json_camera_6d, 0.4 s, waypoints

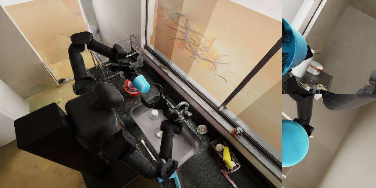R 15 -40 853, -74 -66 -11, 67 -72 -19, 95. L 8 -51 849, 57 66 -49, -41 74 53, 18. Camera 1181, 0 -59 -81
{"right": {"position": [0.015, -0.040, 0.853], "rotation": [-0.047, 0.213, -0.976, 0.666, -0.721, -0.189], "gripper": 0.095}, "left": {"position": [0.008, -0.051, 0.849], "rotation": [-0.712, 0.103, -0.694, -0.409, 0.744, 0.529], "gripper": 0.018}}

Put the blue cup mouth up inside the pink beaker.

{"right": {"position": [0.021, -0.042, 0.844], "rotation": [-0.052, 0.207, -0.977, 0.659, -0.728, -0.189], "gripper": 0.094}, "left": {"position": [0.000, -0.062, 0.840], "rotation": [-0.714, 0.107, -0.692, -0.414, 0.734, 0.539], "gripper": 0.056}}
